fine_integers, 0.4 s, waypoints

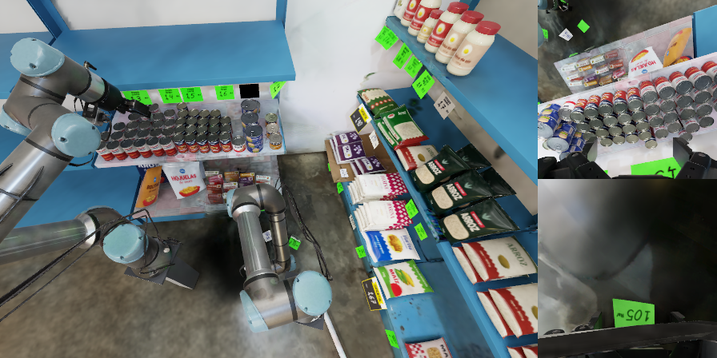R 184 -56 12, 0 0 -100, 34 94 0, 81. L 369 371 938, 49 1 -87, -1 100 1, 88. Camera -109 -200 1453, 53 13 -84, 24 -97 0
18377,-5578,1192,5452,30902,58,8053,36868,37083,93792,-159,26315,162,8759

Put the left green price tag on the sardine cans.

18212,-5602,991,5457,30920,35,7685,36869,37083,93790,-159,26316,162,8760
